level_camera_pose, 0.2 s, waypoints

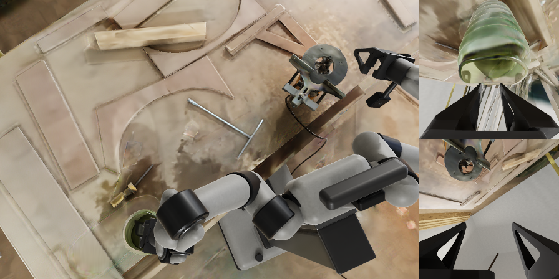R 446 877 420, -35 62 70, -90 -42 -7, 89. L -179 1194 -48, -55 83 11, -19 0 -98, 36. Camera 1410, 2 98 21, 100 -2 0
R612719355465562570410458493089 L455798238445583511481500402036

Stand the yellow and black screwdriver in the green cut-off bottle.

L454795252447585500506504400036
